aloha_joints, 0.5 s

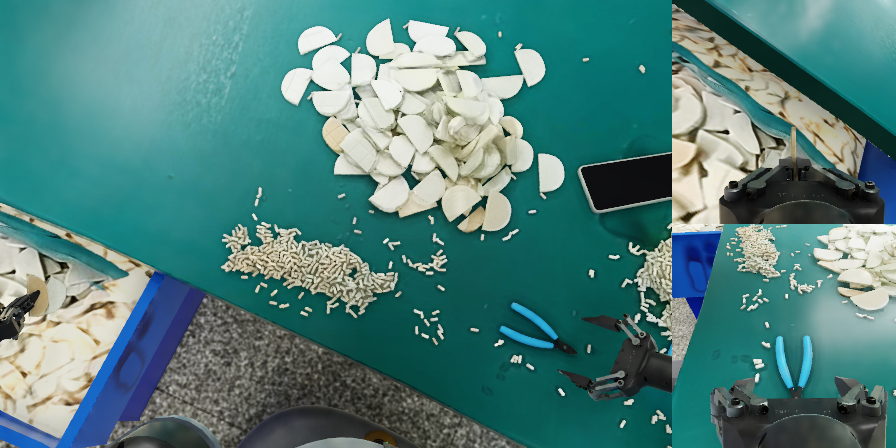R joints 9 16 -69 99 42 1 -46, 379 -186 54, 5 71 -70, 100 -8 0, 87. L joints 132 -59 -75 -85 -72 17 37, 104 631 -29, 74 2 -67, 41 -81 43, 5. Camera 93 75 1179, 26 12 -96, 42 -91 0
[2.307, -1.030, -1.316, -1.481, -1.258, 0.289, 0.651, 0.04, 0.150, 0.280, -1.203, 1.736, 0.734, 0.020, -0.806, 0.84]

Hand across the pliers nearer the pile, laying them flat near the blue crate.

[2.316, -1.030, -1.324, -1.496, -1.249, 0.278, 0.657, 0.69, 0.120, 0.349, -1.219, 1.715, 0.724, 0.017, -0.745, 0.70]
